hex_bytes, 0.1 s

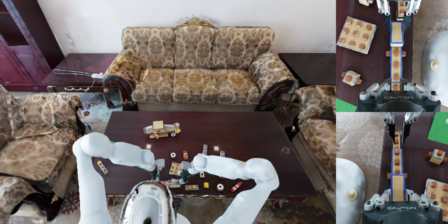R 28 1190 496, -50 87 -1, -1 1 100, 31. L -91 1166 498, 19 98 -1, 1 -1 -100, 19. Camera 1262, -2 71 70, 100 3 0

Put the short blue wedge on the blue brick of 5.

7E77F981180E7F9807FFF800800800800800800CE4
